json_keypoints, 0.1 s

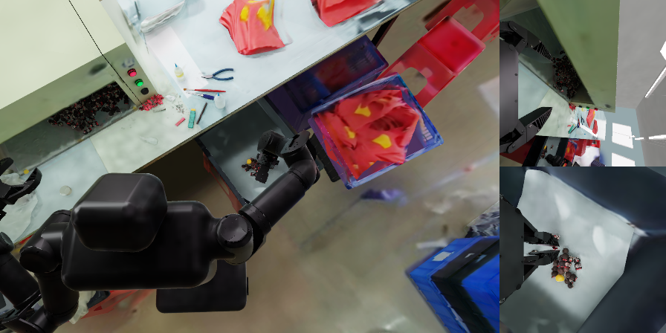R 341 -353 -259, -1 0 -100, 35 94 0, 8. L 261 451 196, 89 -34 -29, -36 -93 -1, 94. Camera 2 -260 1117, 24 -1 -97, -2 -100 0
{"right": {"points": [342.1, -352.8, -139.0, 335.9, -365.9, -258.9, 345.8, -339.7, -259.0]}, "left": {"points": [153.4, 492.2, 231.0, 240.2, 398.1, 195.3, 281.2, 504.8, 196.9]}}

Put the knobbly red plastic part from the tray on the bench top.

{"right": {"points": [343.4, -352.5, -106.9, 339.6, -361.8, -226.9, 346.7, -343.1, -226.9]}}
